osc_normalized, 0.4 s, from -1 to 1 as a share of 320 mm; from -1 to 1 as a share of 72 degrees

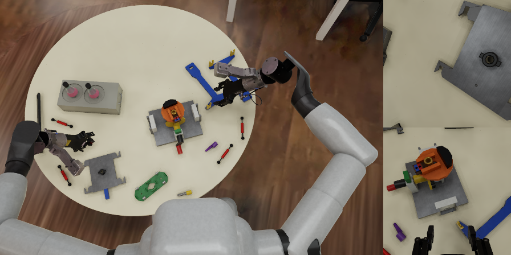R 520 -137 193, 10 66 -74, 99 -17 -1, 51. L 444 386 51, 17 -45 -88, -56 68 -46, 10. Camera 63 -4 1176, 33 -2 -94, -11 -99 -2

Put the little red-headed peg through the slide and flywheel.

[0.000, 0.000, 0.000, 0.000, 0.000, 0.000, -0.45, 0.066, -0.623, 0.181, -0.477, -0.038, 0.100, 1.00]
